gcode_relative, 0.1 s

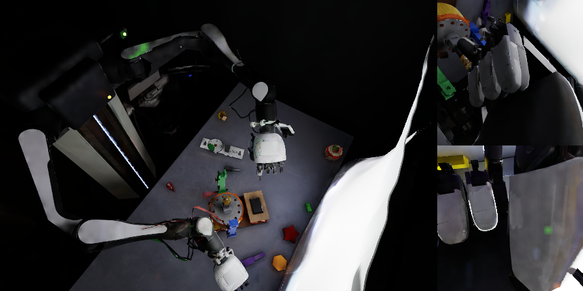R 581 -97 15, 15 22 -96, -85 52 -1, 31, tips 9 98 78, 9 42 83, 20 75 15, 38 74 5, 55 71 -2. L 469 190 218, -26 -30 -92, 72 -69 2, 30, tips 23 -99 76, 22 -42 76, 18 -72 14, 37 -71 3, 52 -70 -7. Camera 555 -161 951, -28 41 -87, 83 56 0

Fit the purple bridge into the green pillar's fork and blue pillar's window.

T1 G91 G1 X0.0 Y0.0 Z0.0 A0.0 B0.0 C0.0 S0.0
T1 M100 (thumb) 0.4 -2.9 -0.6
T1 M100 (index) 0.4 3.9 -1.2
T2 G91 G1 X0.0 Y0.0 Z0.0 A0.0 B0.0 C0.0 S35.1
